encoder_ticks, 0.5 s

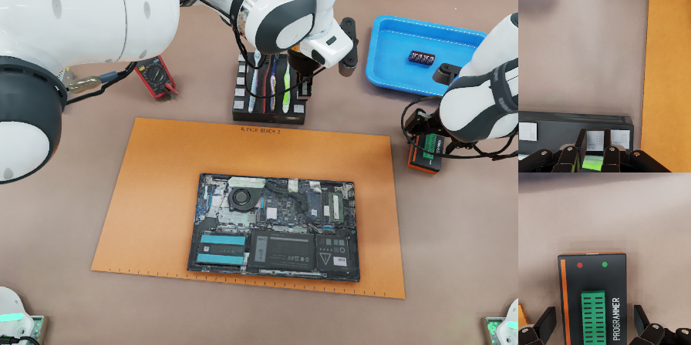R joints 38 14 -17 -150 14 163 27, 402 -389 17, -1 0 -100, -32 -95 0, 85. L joints -50 57 -3 -61 3 124 40, 513 -89 72, 5 -8 -100, -100 4 -5, 21. Camera -8 8 709, 43 1 -90, 2 -100 0
2483,2205,1853,341,2212,3897,2358,85,1481,2701,2018,1355,2082,3457,2505,21

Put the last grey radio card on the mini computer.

2483,2205,1853,341,2212,3897,2359,84,1493,2738,2007,1397,2103,3445,2514,0
